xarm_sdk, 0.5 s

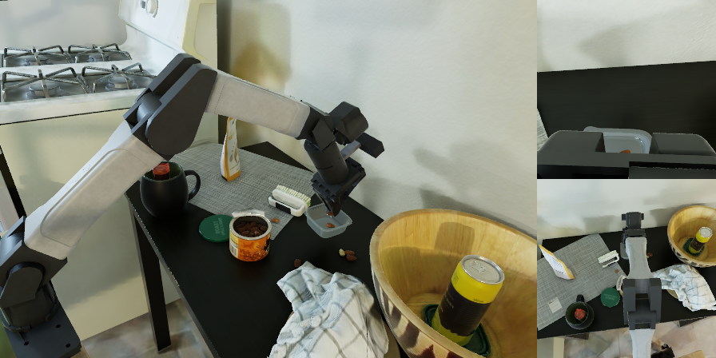R 553 -147 56, 55 -14 -82, -26 -97 0, 10. Camera 1 -464 503, 62 59 -52, 71 -70 6
arm.set_servo_cartesian([553.1, -147.4, 55.8, -179.9, -34.6, -15.0])
arm.set_gripper_position(109)

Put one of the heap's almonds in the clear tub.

arm.set_servo_cartesian([551.6, -141.8, 48.0, -179.9, -33.3, -14.1])
arm.set_gripper_position(0)
